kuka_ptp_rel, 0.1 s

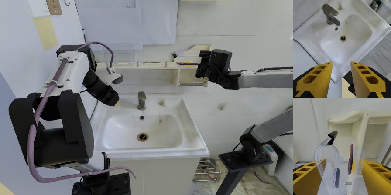R joints 29 66 45 20 41 90, 370 -226 338, 98 -20 -1, -1 0 -100, 74. L joints 0 66 74 -79 23 47, 224 246 251, 32 -39 -87, -78 -63 0, 40. Camera -280 197 577, 82 -17 -54, -20 -98 0

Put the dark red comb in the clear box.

R: PTP_REL {A1 0.04, A2 -0.03, A3 -0.09, A4 0.07, A5 0.01, A6 0.00}
R: GRIP(67.2)
L: GRIP(39.3)
